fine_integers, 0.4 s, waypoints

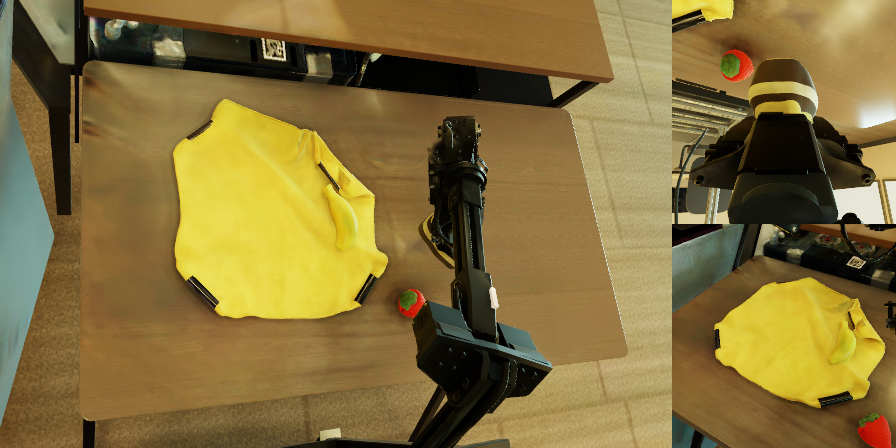R 314 -201 114, -56 -36 -74, 54 -84 0, 41. Camera 150 249 721, 26 -41 -88, -12 -91 39
31350,-20087,11372,26445,7755,-10188,4067

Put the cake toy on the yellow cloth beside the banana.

36835,-4381,9854,26205,8322,-10026,0
